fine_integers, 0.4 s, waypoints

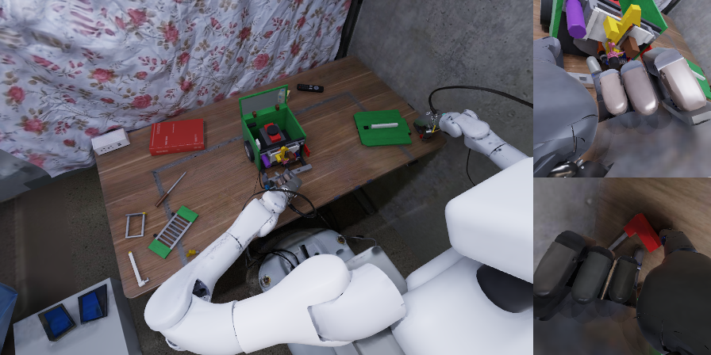R 408 -661 12, -23 -44 -87, -90 44 1, 29, tips -63 -142 232, -62 -181 230, -25 -142 141, -5 -144 132, 11 -151 128. L 483 94 119, 99 -2 -16, -8 -94 -33, 35, tips -73 141 216, -73 188 220, -35 149 126, -22 154 116, -3 163 109. Camera 30 341 963, 46 -23 -86, -45 -89 0
40798,-66099,1217,14169,-22628,3666,2911,-6304,-14237,23164,-6233,-18126,23031,-2495,-14212,14148,-522,-14359,13163,1107,-15085,12799,48270,9362,11871,-22099,4108,-18845,3481,-7277,14139,21633,-7266,18833,22016,-3488,14943,12554,-2157,15368,11624,-261,16261,10851

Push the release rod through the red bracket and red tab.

40795,-66109,1039,14185,-22593,3585,0,-5761,-15102,22846,-5880,-17230,22714,-2495,-14212,14148,-522,-14360,13163,1103,-15099,12787,48288,9368,11860,-22093,4103,-18848,3698,-7278,14160,21627,-7247,18792,22009,-3488,14944,12553,-2157,15369,11624,-261,16261,10851
